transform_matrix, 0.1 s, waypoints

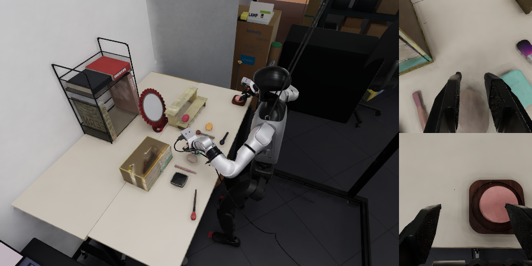R 195 -368 73, 67 2 -74, 0 -100 -3, 71. L 343 148 66, 62 -32 -72, -45 -89 1, 26. Camera -14 859 974, 26 -65 -71, -93 -37 0
right matrix: 0.738 -0.002 0.674 0.195 -0.020 -1.000 0.018 -0.368 0.674 -0.027 -0.738 0.073; gripper: 0.071
left matrix: 0.645 -0.448 0.619 0.343 -0.315 -0.894 -0.318 0.148 0.696 0.010 -0.718 0.066; gripper: 0.026

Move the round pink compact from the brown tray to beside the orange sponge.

right matrix: 0.739 -0.026 0.674 0.191 -0.024 -1.000 -0.011 -0.386 0.674 -0.008 -0.739 0.077; gripper: 0.072
left matrix: 0.644 -0.443 0.624 0.344 -0.311 -0.897 -0.315 0.148 0.698 0.008 -0.716 0.066
